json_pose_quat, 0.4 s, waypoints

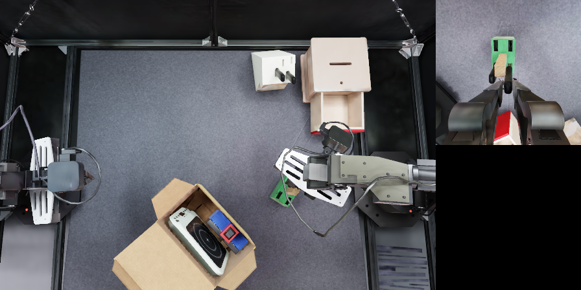R 9 -186 166, -7 2 -100, 53 85 -2, 10. L 17 267 228, 4 -45 -89, 99 10 -1, 0. Camera -3 -1 857, 14 0 -99, 0 -100 0
{"right": {"position": [0.009, -0.186, 0.166], "rotation": [0.035, -0.278, -0.960, -0.001], "gripper": 0.010}, "left": {"position": [0.017, 0.267, 0.228], "rotation": [0.168, 0.651, 0.723, -0.157], "gripper": 0.000}}

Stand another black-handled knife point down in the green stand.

{"right": {"position": [0.019, -0.187, 0.138], "rotation": [0.040, -0.283, -0.958, 0.001], "gripper": 0.000}}
